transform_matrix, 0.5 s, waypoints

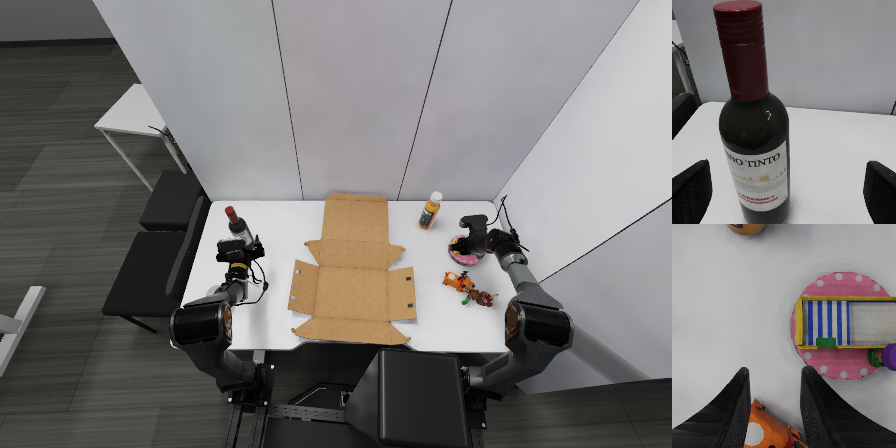R 405 -345 153, 44 7 -89, 15 -99 -1, 27. L 400 378 172, 93 17 -33, 17 -99 -2, 84. Camera -83 47 1022, 55 3 -84, 3 -100 -1
right matrix: 0.885 0.148 0.440 0.405 0.131 -0.989 0.071 -0.345 0.446 -0.005 -0.895 0.153; gripper: 0.027
left matrix: 0.333 0.170 0.928 0.400 0.037 -0.985 0.167 0.378 0.942 -0.021 -0.334 0.172; gripper: 0.084

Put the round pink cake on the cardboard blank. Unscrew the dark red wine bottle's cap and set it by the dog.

right matrix: 0.883 0.145 0.446 0.427 0.128 -0.989 0.068 -0.357 0.451 -0.003 -0.892 0.118; gripper: 0.022
left matrix: 0.284 0.219 0.934 0.407 0.059 -0.976 0.211 0.397 0.957 -0.005 -0.290 0.135
